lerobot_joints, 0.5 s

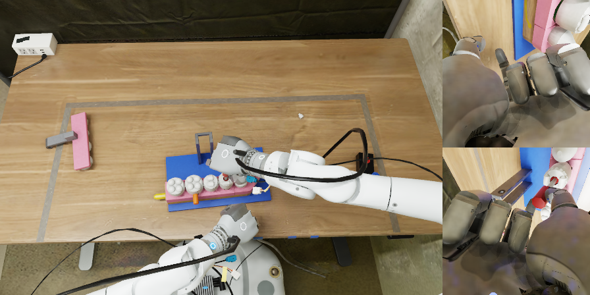R joints 29 -69 -109 -138 -36 -8 29, 440 -33 168, 23 -13 -96, -72 -68 -8, 17, tips -60 -152 225, -58 -178 226, -31 -146 129, -10 -149 126, 9 -156 117. L joints 48 46 63 -134 91 3 -35, 321 -63 45, 39 10 -92, 64 -74 19, 20, tips -49 149 217, -48 178 218, -20 149 122, 1 151 118, 20 157 110. Camera 107 0 1036, 42 -2 -91, -6 -100 0
{"right_j1.pos": 29.5, "right_j2.pos": -68.9, "right_j3.pos": -108.5, "right_j4.pos": -138.0, "right_j5.pos": -36.2, "right_j6.pos": -7.9, "right_j7.pos": 28.7, "right_grip.pos": 17, "right_thumb_x.pos": -60.1, "right_thumb_y.pos": -151.7, "right_thumb_z.pos": 224.8, "right_index_x.pos": -57.8, "right_index_y.pos": -177.9, "right_index_z.pos": 226.4, "right_middle_x.pos": -30.6, "right_middle_y.pos": -146.3, "right_middle_z.pos": 129.1, "right_ring_x.pos": -9.9, "right_ring_y.pos": -148.8, "right_ring_z.pos": 125.8, "right_little_x.pos": 9.3, "right_little_y.pos": -155.6, "right_little_z.pos": 117.4, "left_j1.pos": 47.6, "left_j2.pos": 45.5, "left_j3.pos": 63.3, "left_j4.pos": -134.2, "left_j5.pos": 91.4, "left_j6.pos": 3.2, "left_j7.pos": -34.6, "left_grip.pos": 21, "left_thumb_x.pos": -48.9, "left_thumb_y.pos": 149.5, "left_thumb_z.pos": 216.5, "left_index_x.pos": -48.0, "left_index_y.pos": 178.5, "left_index_z.pos": 217.9, "left_middle_x.pos": -19.9, "left_middle_y.pos": 149.5, "left_middle_z.pos": 121.6, "left_ring_x.pos": 0.9, "left_ring_y.pos": 151.3, "left_ring_z.pos": 118.0, "left_little_x.pos": 20.1, "left_little_y.pos": 157.2, "left_little_z.pos": 109.8}

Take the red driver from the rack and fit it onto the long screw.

{"right_j1.pos": 21.8, "right_j2.pos": -62.0, "right_j3.pos": -107.7, "right_j4.pos": -146.8, "right_j5.pos": -44.4, "right_j6.pos": -39.5, "right_j7.pos": 43.7, "right_grip.pos": 0, "right_thumb_x.pos": -60.2, "right_thumb_y.pos": -151.6, "right_thumb_z.pos": 224.9, "right_index_x.pos": -57.8, "right_index_y.pos": -177.8, "right_index_z.pos": 226.4, "right_middle_x.pos": -30.6, "right_middle_y.pos": -146.3, "right_middle_z.pos": 129.1, "right_ring_x.pos": -10.0, "right_ring_y.pos": -148.9, "right_ring_z.pos": 125.6, "right_little_x.pos": 9.3, "right_little_y.pos": -155.6, "right_little_z.pos": 117.4, "left_j1.pos": 47.6, "left_j2.pos": 45.5, "left_j3.pos": 63.3, "left_j4.pos": -134.2, "left_j5.pos": 91.4, "left_j6.pos": 3.2, "left_j7.pos": -34.6, "left_grip.pos": 24, "left_thumb_x.pos": -48.6, "left_thumb_y.pos": 150.0, "left_thumb_z.pos": 216.3, "left_index_x.pos": -47.8, "left_index_y.pos": 177.8, "left_index_z.pos": 217.7, "left_middle_x.pos": -19.9, "left_middle_y.pos": 149.5, "left_middle_z.pos": 121.6, "left_ring_x.pos": 0.9, "left_ring_y.pos": 151.3, "left_ring_z.pos": 118.0, "left_little_x.pos": 20.1, "left_little_y.pos": 157.3, "left_little_z.pos": 109.8}
